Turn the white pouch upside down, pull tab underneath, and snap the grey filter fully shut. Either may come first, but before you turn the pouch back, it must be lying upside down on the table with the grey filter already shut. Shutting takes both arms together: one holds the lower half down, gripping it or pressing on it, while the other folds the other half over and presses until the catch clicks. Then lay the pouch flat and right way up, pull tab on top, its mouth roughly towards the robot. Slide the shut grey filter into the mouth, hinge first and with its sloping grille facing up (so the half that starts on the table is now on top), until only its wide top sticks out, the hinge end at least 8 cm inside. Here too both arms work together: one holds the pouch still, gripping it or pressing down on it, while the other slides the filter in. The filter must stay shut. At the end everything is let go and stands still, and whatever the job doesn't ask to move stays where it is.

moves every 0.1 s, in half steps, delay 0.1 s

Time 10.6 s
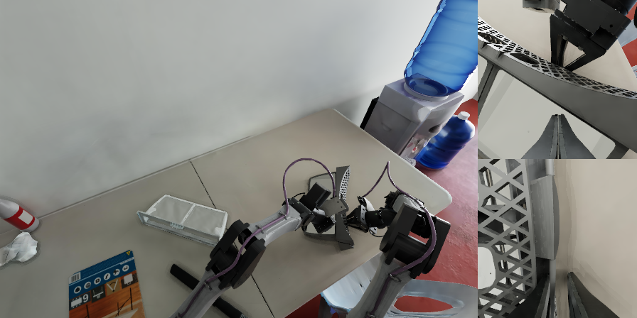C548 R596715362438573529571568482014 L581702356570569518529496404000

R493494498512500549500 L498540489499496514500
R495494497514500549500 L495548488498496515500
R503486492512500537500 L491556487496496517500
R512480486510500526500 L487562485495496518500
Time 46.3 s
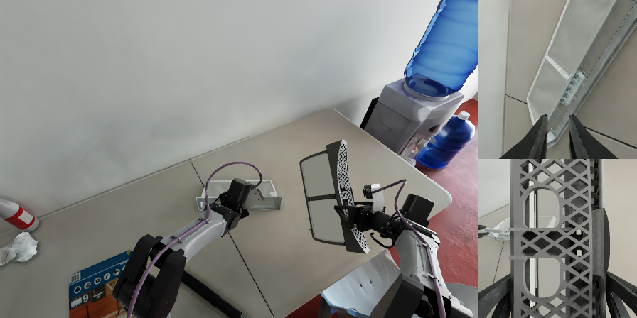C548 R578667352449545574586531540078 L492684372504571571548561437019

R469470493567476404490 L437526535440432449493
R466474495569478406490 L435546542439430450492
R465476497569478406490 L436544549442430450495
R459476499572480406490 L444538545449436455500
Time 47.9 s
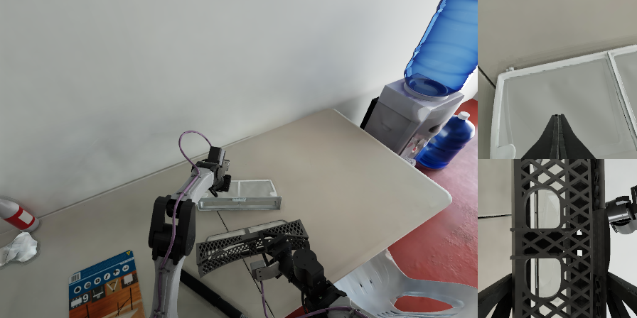C548 R511686329441533573487406532078 L476704397508591541598501480000

R459480556536540522490 L488516481489500499500
R477462564535538527490 L488518478487500501500
R488462567531532526490 L488518478487500501500
R502466571527530521490 L488518478487500501500
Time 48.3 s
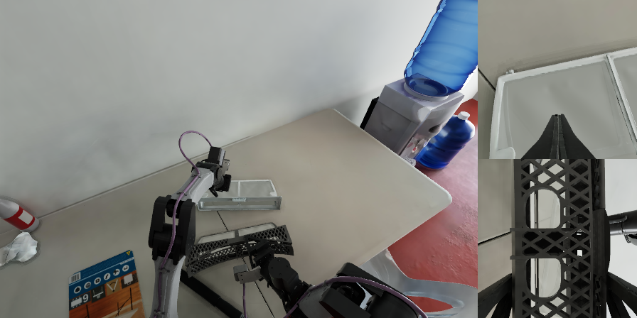C548 R502694331445530578486405527078 L476704397508590542598501480000

R509470573525526518490 L487518477487500501500
R512466562522524518490 L487518477487500501500
R514464549519522515490 L487518477487500501500
R511462533518518514490 L487518477487500501500
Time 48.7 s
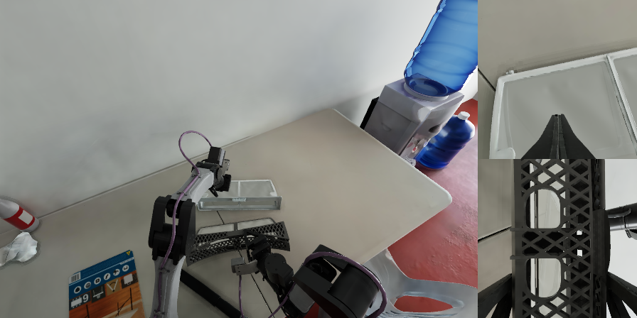C548 R501696337448525582490403524078 L476704398508590543598501480000

R510462529518516514490 L487518477487500501500
R508464527516516512490 L487518479487500501500
R511466528515516511490 L487516479487500501500
R511466528515516511490 L488516478489500502500
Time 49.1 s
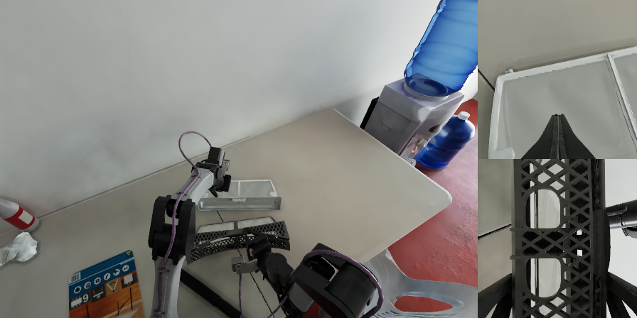C548 R501695338448524582492403523078 L476704397508590542598500480000

R511466528515518511490 L488516478489500502500
R511466528515518511490 L488516478489500502500
R510468526515518511490 L488514481489500502500
R510468526515516511490 L488512481489500502500
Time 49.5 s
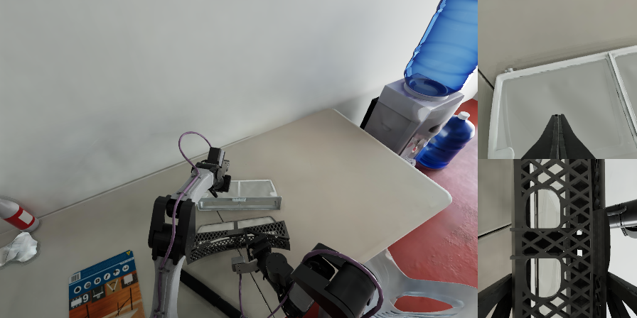C548 R501695338448523582492403522078 L476705397508591542598500480000

R510468526515516511490 L490512482489500502500
R510468526514516509490 L491510484490500501500
R510470526512518511490 L491510487493500501500
R510470526512518511490 L492508488493500501500
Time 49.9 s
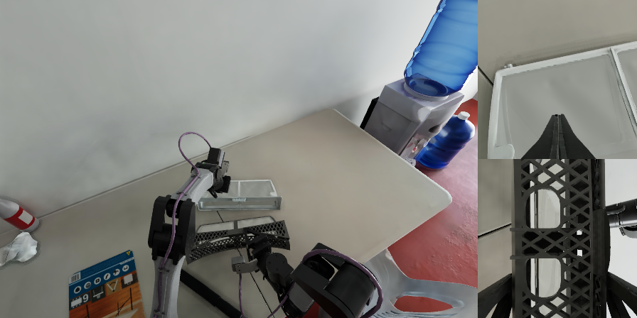C548 R501695338448523582492403522078 L475705396508591540598500480000

R510470526512518511490 L493508490493500501500
R510470526512518511490 L493508490493500501500
R510470526512518511490 L493508490493500501500
R511472525512516511490 L493508490493500501500
R514476522511516509490 L493508490493500501500
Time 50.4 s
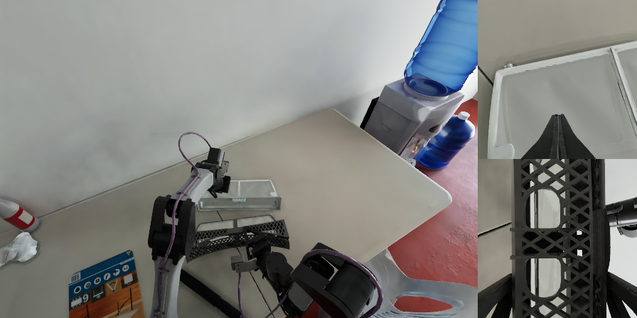C548 R501694339448522583493403521078 L475705396508591540598500480000

R514478522511516509490 L493506493
R512478519510516508490 L496500496
R512476519510516508490 L497496500
R512476519510516508490 L500492503
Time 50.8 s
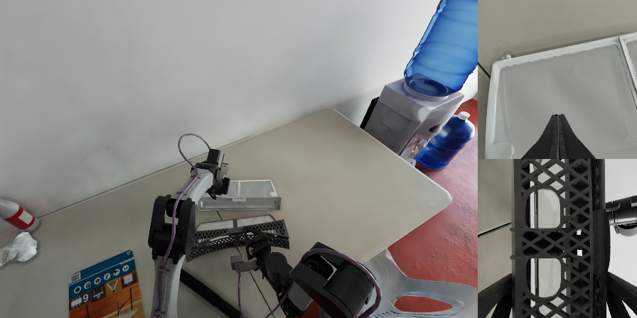C548 R501694339448521583493402521078 L474707394507593536598500481000

R516476521510516508490 L501490504
R516476521510516508490 L501492504
R513476521510516508490 L501490504
R512476519510514508490 L501490504
R512476519510514508490 L501490504
R512476519510516508490 L501490504
R514478530512518511490 L500500500
R518480543512520513490 L499510496500502500500
R520480555513522515490 L498520491496502501500
R522478558513522515490 L495528486493502501500
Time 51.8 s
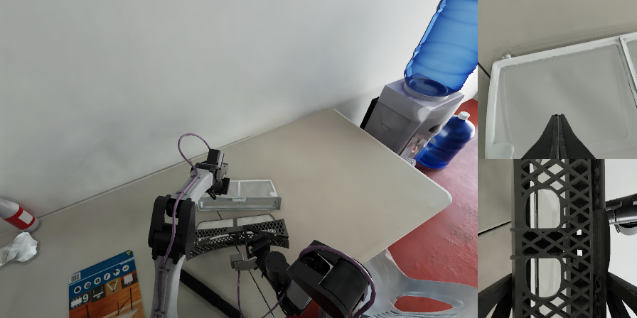C548 R501695341449521584493402520078 L474707394507593537598500481000

R518474556515520516490 L494536478490502501500
R516476553515518516490 L493544471487502504500
R514480552513516515490 L492550467484502503500
R513482550515514514490 L492552461481502506500
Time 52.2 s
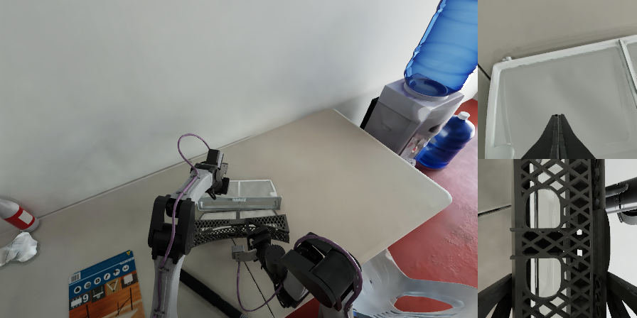C548 R502696348453518586496402519078 L474708395508592538598499481000

R511480552515512514490 L492554459480502505500
R510478550515512514490 L492554459480502505500
R509480551516512512490 L492554459480502505500
R510482550515512511490 L491556457478502506500
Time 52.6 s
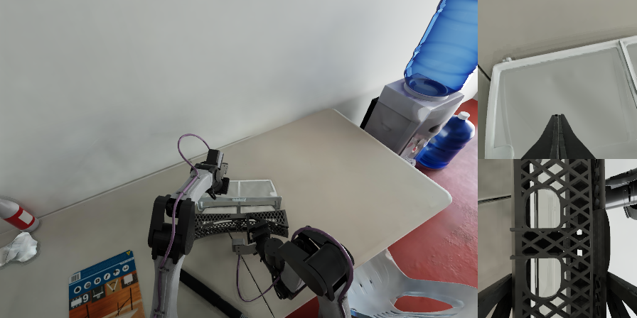C548 R503698354454517587498402519078 L474708395508592538598499481000

R510484553515510511490 L492556456478502506500
R511484554516510509490 L492554456478502506500
R511484552515510508490 L491556454478502506500
R510484547514510506490 L491556454477502504500
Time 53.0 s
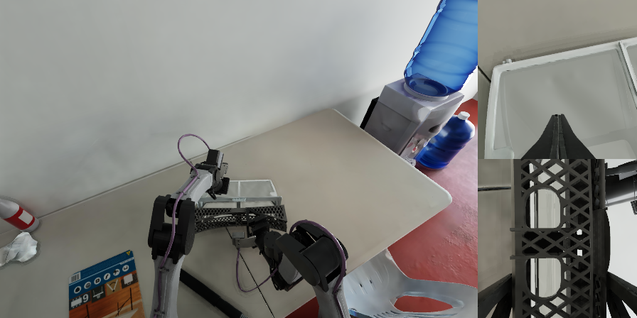C548 R502699361454516587499402518078 L474708395508592539598499481000

R509472540512510508490 L491558451476502506500
R509464534510510508490 L490558450476502506500
R511474525501510504507 L490558450474502507500
R512478519496510504500 L491560449474502507500
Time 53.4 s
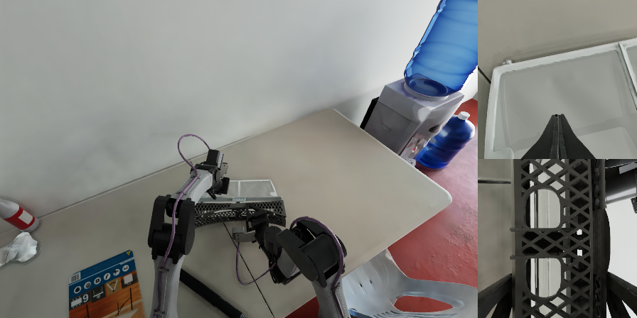C548 R502699365453515587500401517078 L474708396508592539598499481000

R512484516484512503514 L490560447474502507500
R512490516474512504511 L490562447473502506500
R513502515463512504508 L490562447473502506500
R516522512453512502500 L489564446471502507500
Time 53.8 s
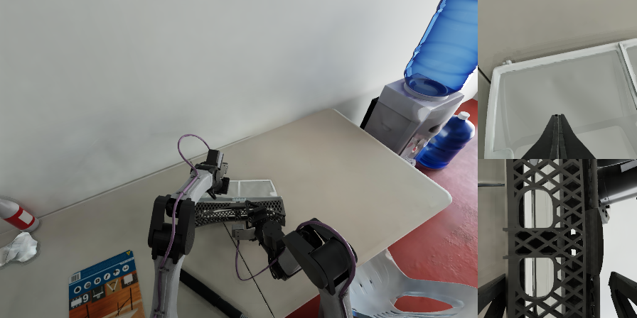C548 R502697365453522586500403525088 L474708396508592539598499481000

R518540502443512500500 L490564444471502507500
R517552492438510497500 L490564444471502507500
R517556482438510494500 L489566443471502507500
R517554474441510494500 L489568443471502507500
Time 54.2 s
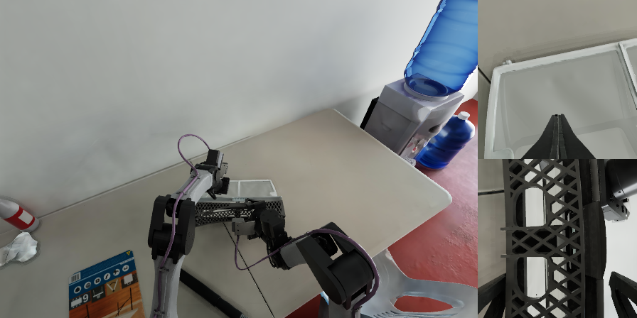C548 R502699366453541578501411546089 L474708396508592539598499481000

R516546467451512493500 L490568441471502507500
R518538463459512494500 L489568440470502508500
R515524460472512493500 L489570440468502507500
R513516461482512492500 L489570440468502507500
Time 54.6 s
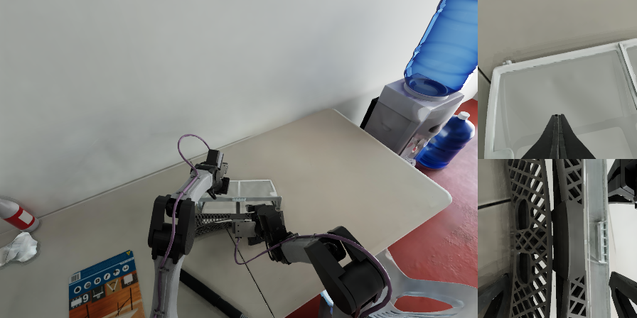C548 R502703361454558568500424565089 L474708396508592539598499481000

R505512463493510490500 L488572438468502507500
R502516463501510489500 L489572437468502507500
R507532478505512485500 L489574437468502507500
R509538495507512483500 L488574436467502508500
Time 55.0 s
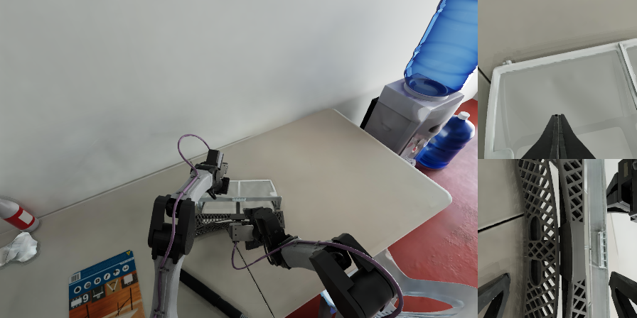C548 R500702355453559566499425566089 L474708396508592539598499481000

R512534522509514486500 L488576436467502508500
R514538536506514486500 L488576436467502508500
R513536547506512486500 L488576433467502508500
R512520559508512488500 L488578433466502507500
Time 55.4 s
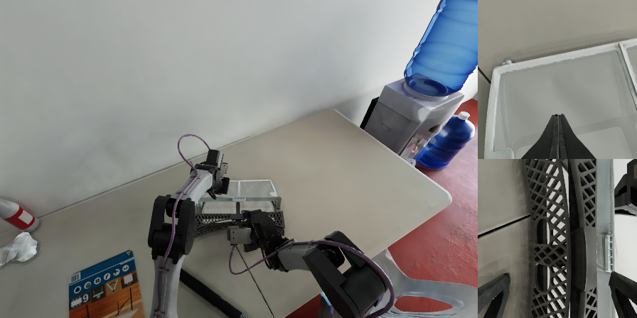C548 R498705356454558567498423564089 L474708396508592539598499481000

R511512563510510491500 L487578431466502507500
R514516563509512489500 L487580431464502508500
R514522557506510489500 L487580431464502508500
R514526555503510489500 L488582430464502508500
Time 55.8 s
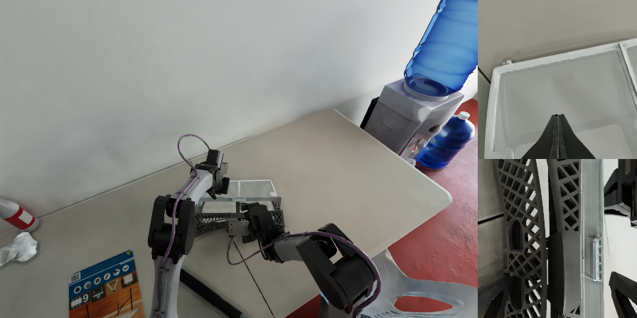C548 R497703364455555570498420560089 L474708396508592539598499481000

R517524552505510490500 L487582428464502508500
R517524549503510492500 L487584428464502508500
R516526542502510490500 L487584428463502509500
R515526538500510492500 L485586427463502509500
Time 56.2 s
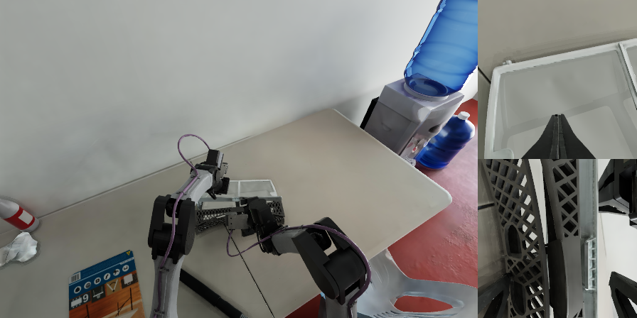C548 R496703370455553572498419559089 L474708396508592539598499481000

R515526535499510490500 L487586426463502509500
R517528533498510491500 L487586426461502508500
R517528533498510491500 L486588424461502508500
R519532534496510490500 L486588424461502508500
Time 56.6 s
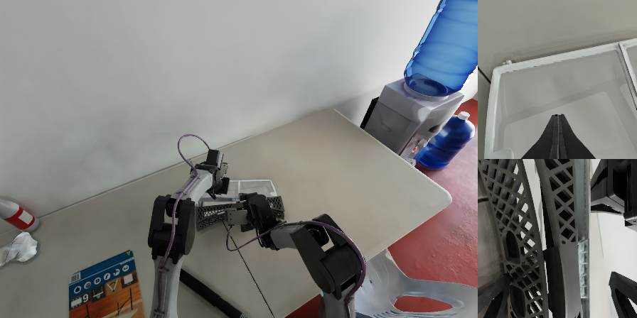C548 R496703375455552573498418557089 L474708396508592539598499481000

R520534525496510490500 L490548441473502506500
R520534519496510490500 L494510460484502503500
R527508492500512492500 L496478474494502503514
R532482466505512493500 L498446489503502500506
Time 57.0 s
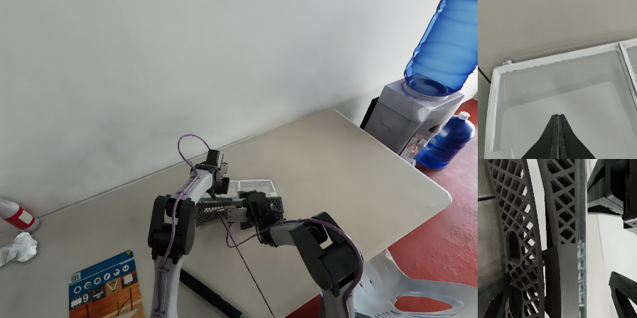C548 R495703376453552572498419558089 L474708396508592539598499481001

R541466444505512493500 L499420493510502499507
R544450436507512496500 L504394499517502498500
R544442439507512496500 L505370506524502497517
R549454435502512493500 L505352512530502495513
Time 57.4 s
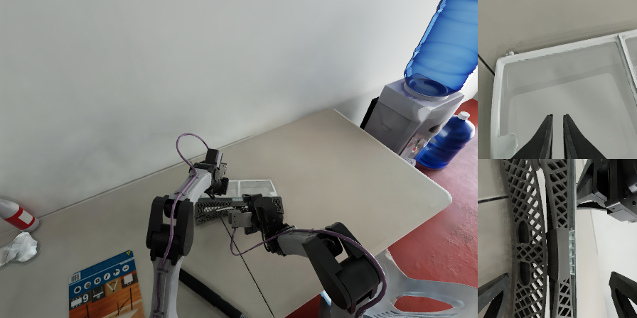C548 R500695368453549573499417555089 L474705393508592537598499481012

R554462438496512490500 L507346510531502496519
R560468441493512490500 L505350509531502496513
R549514459487512485500 L505352506530502495520
R537564475478512482500 L505350509531504496513
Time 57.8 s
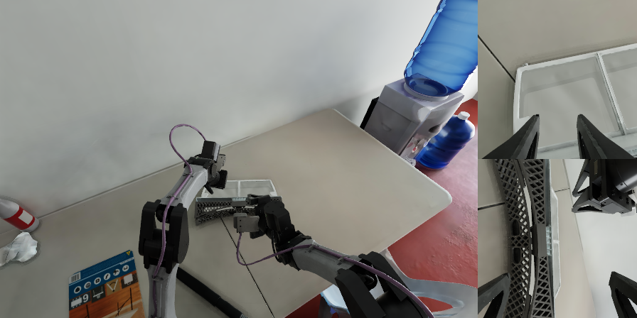C548 R504681359452544576502414551089 L474691393509589545598499481037

R529584487477512480500 L505358509530504495513
R527580492480512481500 L505366512530504495507
R527562494485512484500 L505414512521502497500
R524550497488512487500 L506458513513502499500
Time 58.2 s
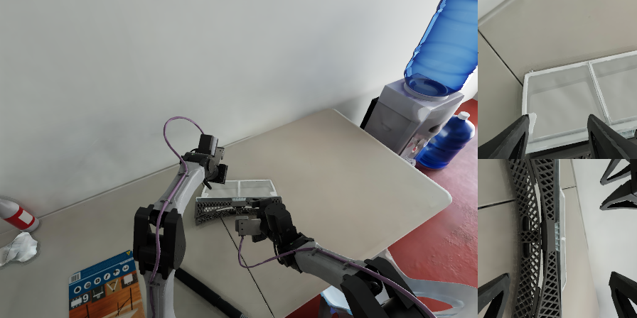C548 R505684357453548574499416555089 L474681393511586550598499480053

R524548497488512487500 L505468514510502499500
R524550497488512487500 L505466514510502499500
R526548499488512487500 L505464514510502499500
R524546500491512487500 L505464514513502499500
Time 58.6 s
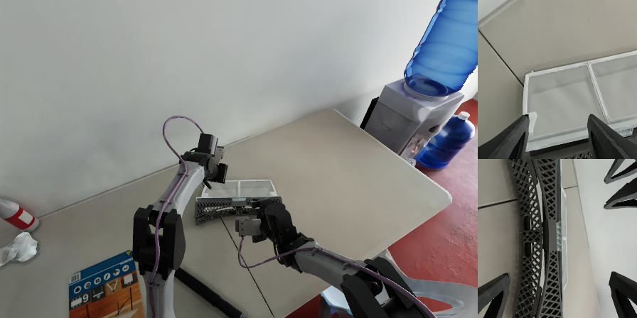C548 R506684357453549574499417555089 L474680393511586549598499480053

R524546500491512487500 L506464516513502499500
R523546498491512487500 L506464516513502499500
R524546500491512487500 L506464516513502499500
R524546500491512487500 L506464516513502499500
R524546500491512487500 L506464516513502499500
R523546498491512487500 L506464516513502499500
R523546498491512487500 L505464514513502499500
R523540498491512490500 L504468513511502498500
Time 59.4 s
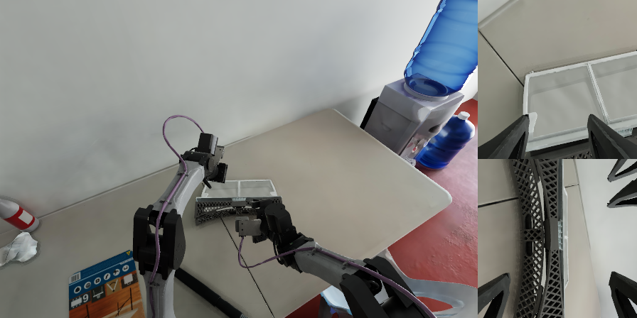C548 R506685357454550574499417556089 L474680393511586549598499480053

R520534498492510491500 L504474510510500499500
R518532500492510491500 L504476507507500499500
R518532500492510491500 L504478507507500499500
R518530500492510491500 L501478507507500499500
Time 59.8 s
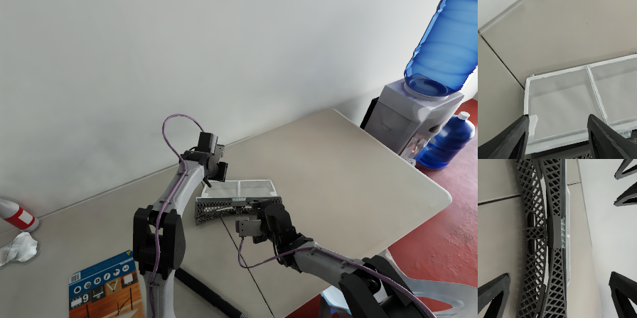C548 R506686357455551573498417556089 L474679394511585551598500480053

R518530500495510491500 L501482504507500499500
R518530500495510491500 L501482504507500499500
R518528500495508491500 L503482503506500500500
R517528501495508491500 L503484503
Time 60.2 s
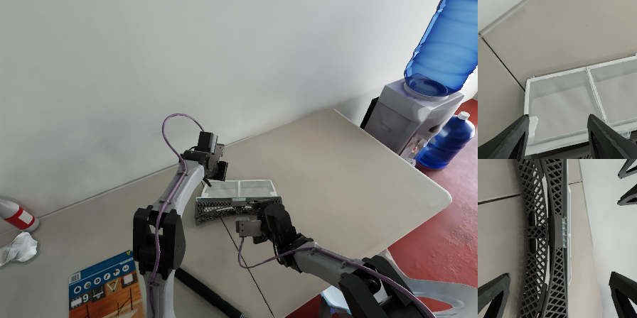C548 R507687356455551573498418557089 L474678395511585552598500480053

R516526499495508491500 L501484501
R516526499495508491500 L500484503
R516526499495508491500 L501482501
R516526499495508491500 L501484501
R516526499495508491500 L501484501
R516526499493508493500 L501484501
R511522498495506494500 L501484501
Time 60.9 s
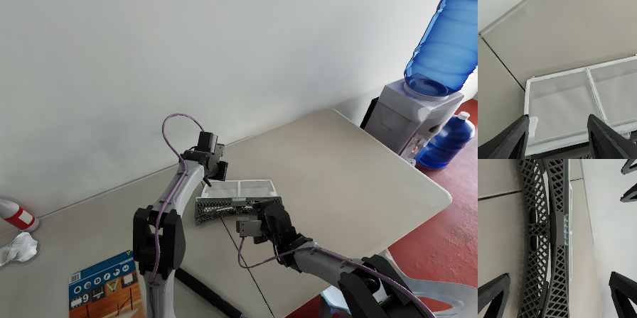C548 R508688357458553574498418557089 L474678395511585552598500480053

R506512497 L501484501
R504506499 L500484503
R501504499 L500484503
R500504500 L500484503
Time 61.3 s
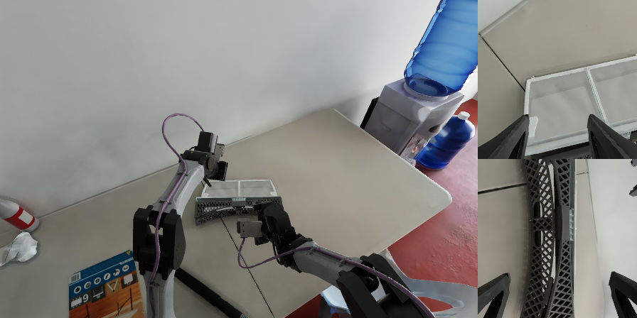C548 R509690357460555574497419558089 L474678395511585552598500480053

L501484501
R499504499 L501484501
L501484501
L500484503
L500484503
L500484503
L501484501
L501484501
L500484503
L500484503
L500484503
L501486501
L500488500
